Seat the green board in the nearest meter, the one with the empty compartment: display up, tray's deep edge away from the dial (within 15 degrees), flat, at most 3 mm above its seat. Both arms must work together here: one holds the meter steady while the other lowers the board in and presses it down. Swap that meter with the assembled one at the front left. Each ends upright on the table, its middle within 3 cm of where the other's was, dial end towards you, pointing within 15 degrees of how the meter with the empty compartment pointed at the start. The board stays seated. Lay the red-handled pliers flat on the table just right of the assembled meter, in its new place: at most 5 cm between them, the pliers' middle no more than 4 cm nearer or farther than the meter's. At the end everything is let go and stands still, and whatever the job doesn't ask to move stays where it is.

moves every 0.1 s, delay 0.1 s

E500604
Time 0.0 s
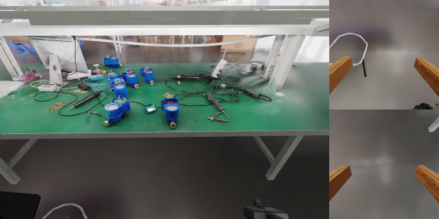C535 R609708344500581559600503496072e615645225 L397715325498582557600499504072e395644206 E500538

R496499501 L503501498 E500604
R496498501 L503501498 E500556
R498499500 L503500499 E500512
R497499500 L503500499
R498499500 L502500499
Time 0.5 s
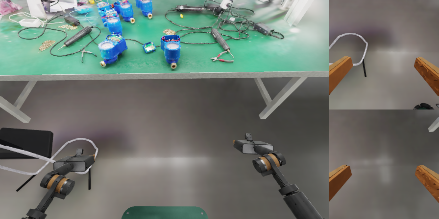C556 R607707338499581559600503496072e613643219 L394713317498582557600499505072e393642199 E500555

R498497502500501502500e500500501
R496492505500503505500e499500505
R493484510500505509500e500500510
R489476515499507514500e500500516
R485467519499508518500e500499520
R479458521499508521500e500499524
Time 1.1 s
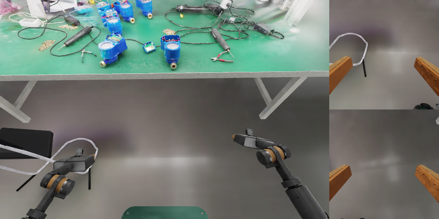C556 R602697343488581557596524486072e613643225 L394713317498582557600499505072e393642199 E500555

R472448521498506524500e500498527
R467439519498503525500e500496529
R463431516499500526500e500495530
R462425511499498526500e500494530
R461420504500494524500e500493530
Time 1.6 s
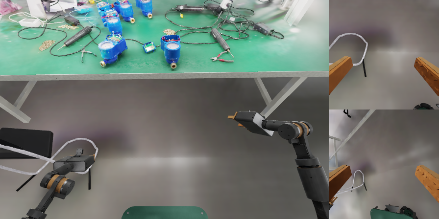C556 R583664351453570554573565478072e613640240 L394713317498582557600499505072e393642199 E500555

R462417496501491522500e500492529
R467420488501489519500e500491528
R472425483502488516500e500491526
R477432479502488513500e499491523
R482443477502488510500e499492520
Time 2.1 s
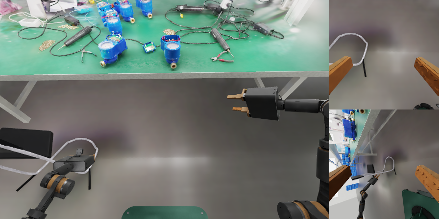C556 R565622344422548540549587492072e613636254 L394713317498582557600499505072e393642199 E500555

R487455479503490507500e500493516
R492469484503493505500e500495510
R496483490501496503500e500497506
R499494497e500499503
hold
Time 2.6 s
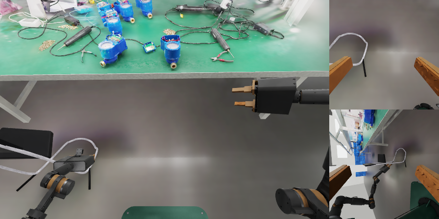C556 R561608336414540532542591499072e613634260 L394713317498582557600499505072e394643199 E500555

hold
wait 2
L504498503e501501503
L514492511500503501500e505503510
L527483522500507502500e510505521
L539472532500510503500e515506531
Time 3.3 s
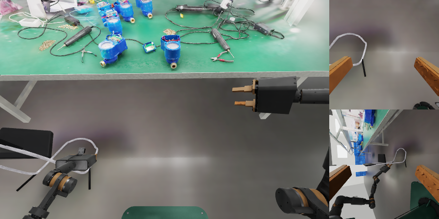C556 R561608336414540532542591499072e613633260 L400711320499583556600501500072e396643204 E500555

L549460540501513503500e519505540
L556448544502515504500e522503547
L560437545503517506500e525500553
L563426543504519508500e528495557
L562417538505520509500e529490560
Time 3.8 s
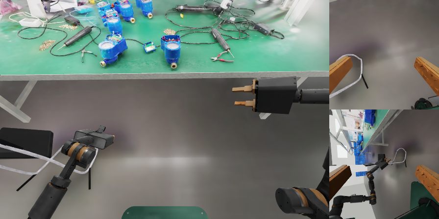C556 R561608336414540532542591499072e613633260 L430682342507582556594513469072e408643229 E500555

L559410531507521510500e530484560
L555406523508520511500e530479558
L549405514508519512500e531473556
L542407506508518513500e529470552
L536414498508517513500e527468546
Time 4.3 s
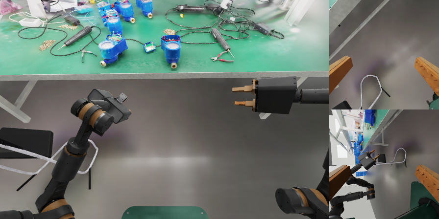C556 R561608336414540532542591499072e613633260 L457634352510578562571538440072e423633258 E500555

L528423493508515512500e524468538
L521434490508512511500e520471531
L516447489507509509500e516475524
L511463491505507507500e512481516
L506479495503504504500e507488509
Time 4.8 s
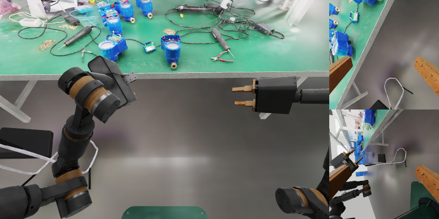C556 R561608336414540532542591499072e613633260 L467602347509572569547558433072e432620274 E500555

L503492498e503495504
L501498500
hold
hold
hold
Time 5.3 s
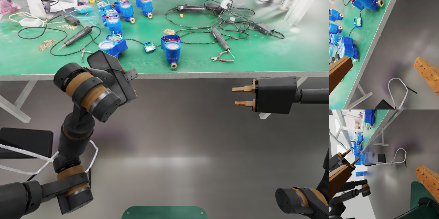C556 R561608336414540532542591499072e613633261 L468600346509571569546559433072e434617276 E500555

hold
B505501500
B510501500
B515502500
B518502500
B519502500
B519502500
B519503500
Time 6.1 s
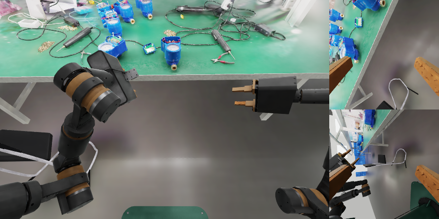C555 R559605337414540532542591499072e611631260 L467597348509571569545559433072e432615277 E500555

B519503500
B519503500
B519503500
B519503500
B519503500
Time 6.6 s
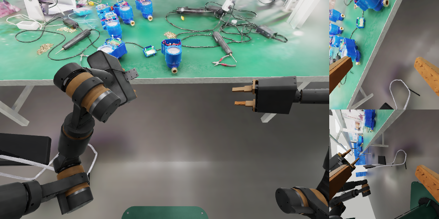C555 R562605339414540533542591499072e612631262 L469597351510571569544559433072e434615280 E500555

B520503500
B520503500
B520503500
B519503500
B519503500
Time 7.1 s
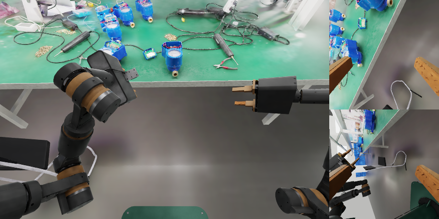C555 R561607338414540533542591499072e612633261 L469599350510571569545559433072e433617279 E500555

B519503500
B519502500
B519502500
B519502499
B519503500
